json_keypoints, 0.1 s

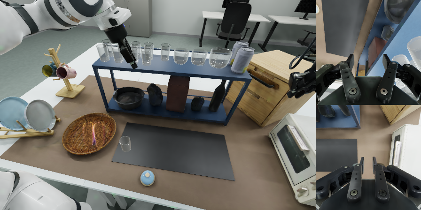R 438 -373 404, 26 2 -97, 5 -100 0, 22. L 519 237 410, 15 -37 -92, 92 38 -1, 64. Camera -36 26 700, 72 13 -68, 19 -98 2
{"right": {"points": [407.2, -374.6, 520.1, 437.1, -352.1, 404.2, 439.2, -393.5, 404.1]}, "left": {"points": [501.9, 281.0, 519.8, 558.2, 253.0, 409.3, 480.5, 220.7, 409.9]}}

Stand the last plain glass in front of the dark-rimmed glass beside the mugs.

{"right": {"points": [407.2, -374.7, 520.1, 437.1, -352.0, 404.3, 439.2, -393.6, 404.1]}, "left": {"points": [472.5, 286.9, 475.6, 524.6, 248.4, 366.2, 443.1, 228.6, 366.5]}}
